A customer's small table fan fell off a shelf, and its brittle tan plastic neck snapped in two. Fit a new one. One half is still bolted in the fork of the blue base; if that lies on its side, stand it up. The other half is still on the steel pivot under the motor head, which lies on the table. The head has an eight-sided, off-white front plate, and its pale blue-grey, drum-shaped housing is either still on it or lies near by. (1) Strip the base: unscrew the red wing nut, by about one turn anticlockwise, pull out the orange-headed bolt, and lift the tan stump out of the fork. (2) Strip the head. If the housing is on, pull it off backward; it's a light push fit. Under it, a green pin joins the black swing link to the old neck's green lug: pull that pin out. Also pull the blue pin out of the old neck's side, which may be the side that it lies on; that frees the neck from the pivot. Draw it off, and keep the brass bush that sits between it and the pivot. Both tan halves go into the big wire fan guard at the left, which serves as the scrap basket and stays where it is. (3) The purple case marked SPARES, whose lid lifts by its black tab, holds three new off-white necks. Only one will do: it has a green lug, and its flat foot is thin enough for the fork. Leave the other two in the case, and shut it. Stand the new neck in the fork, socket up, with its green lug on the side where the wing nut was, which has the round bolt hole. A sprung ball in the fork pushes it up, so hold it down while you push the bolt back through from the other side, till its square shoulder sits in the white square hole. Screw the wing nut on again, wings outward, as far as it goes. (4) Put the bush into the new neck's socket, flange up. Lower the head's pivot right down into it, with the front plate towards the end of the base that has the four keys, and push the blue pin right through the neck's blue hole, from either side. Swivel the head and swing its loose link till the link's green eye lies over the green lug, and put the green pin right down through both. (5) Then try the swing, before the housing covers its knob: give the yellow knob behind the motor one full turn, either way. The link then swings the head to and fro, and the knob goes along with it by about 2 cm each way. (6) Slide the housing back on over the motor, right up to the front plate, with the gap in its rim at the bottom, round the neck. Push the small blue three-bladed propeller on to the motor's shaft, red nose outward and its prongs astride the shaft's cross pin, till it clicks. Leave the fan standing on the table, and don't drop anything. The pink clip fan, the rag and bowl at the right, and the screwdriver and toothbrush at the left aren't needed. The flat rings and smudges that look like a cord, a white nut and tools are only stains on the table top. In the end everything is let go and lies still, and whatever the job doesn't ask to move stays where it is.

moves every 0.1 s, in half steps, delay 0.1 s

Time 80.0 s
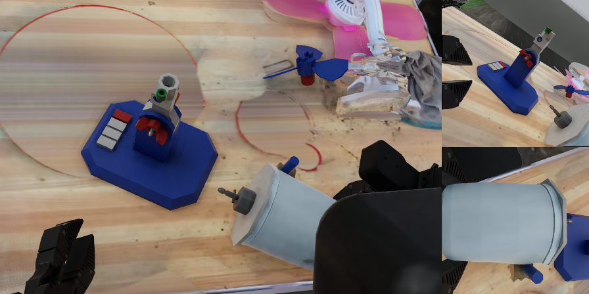C557 R584706340456590506528507596096e665648277 L500690332518539590551575457025e421611253

R498494508 L619512535536548533517
R498494508 L626510541541552538519
R498494508 L631508546546552541512
R499494506 L627508545544550539508
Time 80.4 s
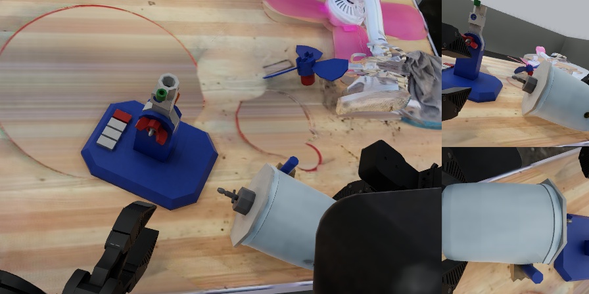C557 R584706340456590506528507596096e665648278 L523692340542522588514594469046e434614289

R499494506 L619508544543548536500
R501496506 L585506534531536528500
R501496506 L554504525520524519500
R499496506 L522504511510510510500e520500513
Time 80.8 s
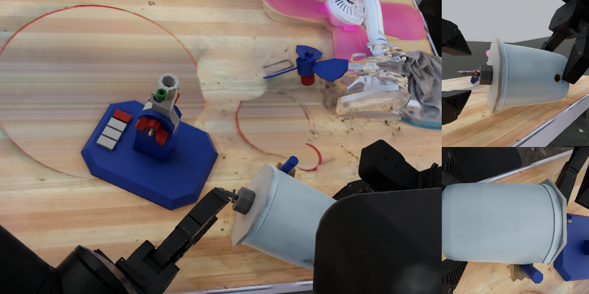C557 R584706340456590506528507596096e665648278 L545693347563513577487599494051e452616308

R499496504 L507500504503504503500e500504500
R499496504
R499496504
R499496504
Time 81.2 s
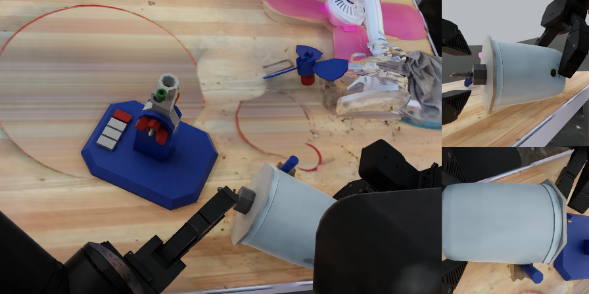C557 R584706340456590506528507596096e665648278 L547693348565512575484599498051e454616310

R499496504
R499496504
R500498502
R500498502
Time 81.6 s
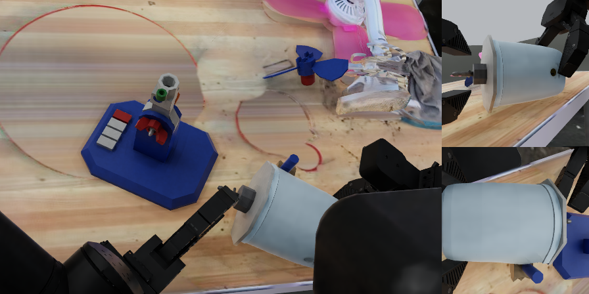C557 R584705340456590507528507596096e665648278 L547693348565512575484599498051e454616310

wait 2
L516506512
L534510522500500498500
L541506526
L535506524
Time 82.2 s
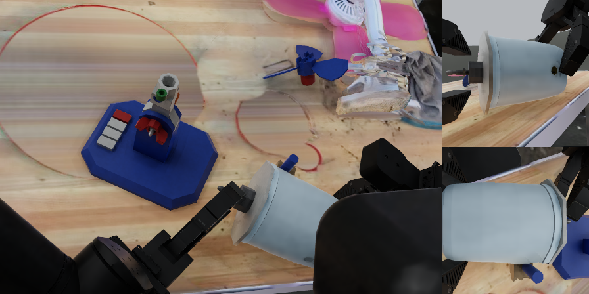C557 R584705341456589507528507596096e665648278 L550694351565512575484599498051e456617311

L521502515500500498470
L509500504500500498470
L502500498500500500476
L502500498500500500489
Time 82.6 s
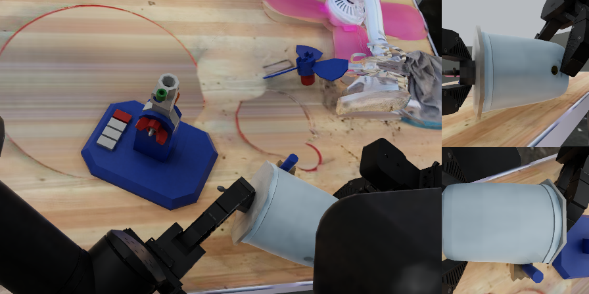C557 R584705341456589507528506596096e665648278 L553695353565511575485599498034e459619312

L502500498500500500489
L502500498500500500488
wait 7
R505500497
R509500496
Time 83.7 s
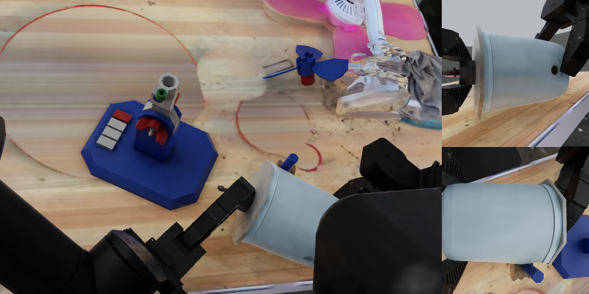C557 R584705341456589507528506596096e666647277 L553695353565511575485599499034e459619312

R516500493
R522500495
R540502489
R553502485
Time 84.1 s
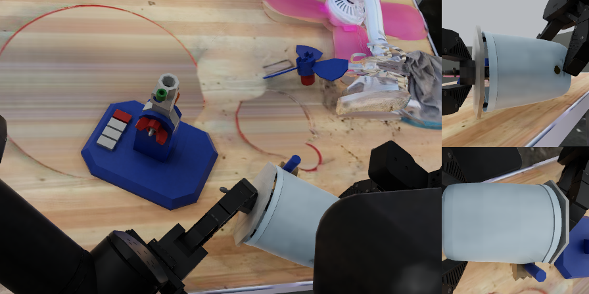C557 R586704340455589507527507596096e668646274 L554694353565511575485599498034e459619312

R564504482 L498502502
R568506481
R570506479
R573508478
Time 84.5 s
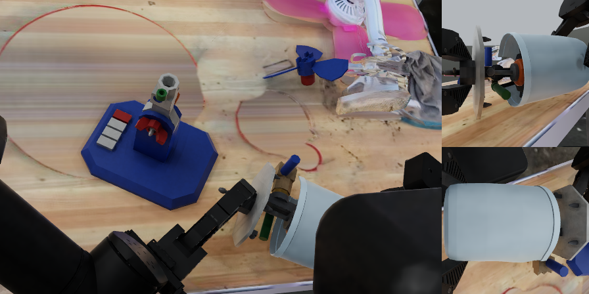C557 R597704337454589507526506596096e672640263 L554695353565511575485599498034e459619312

R573510478
R573510476
R565510476
R558510478
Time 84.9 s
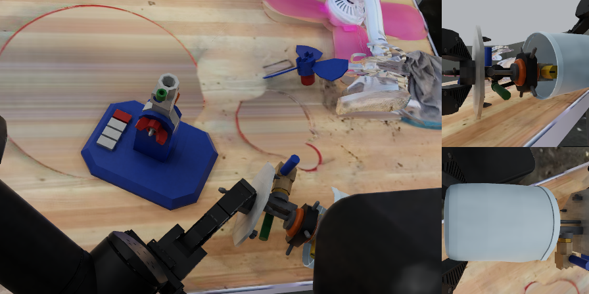C557 R609704334455589508526505596096e674635252 L554695353565511575485599498034e459619312

R536508486
R517508489
R506508493
R506508493
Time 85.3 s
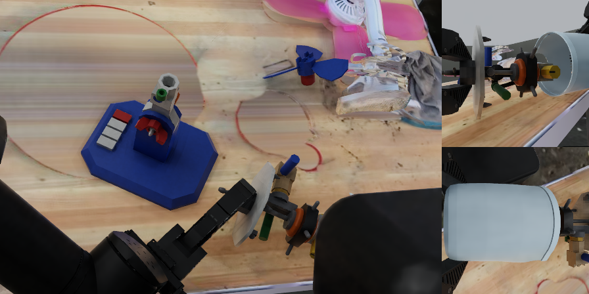C557 R614704332455589508527505596096e674633247 L554695353565511575485599498034e459619312

R505508495
R505508495
R506508493
R504506493
R503506495
R505508495
R505508495
R503506495
R503506495
R503498495 L500490500
R503490495 L500482500
R526480512500508502490 L502468500
R549476528501518504490 L502460498496502499490
R568480554503532505490 L504470511466500505490
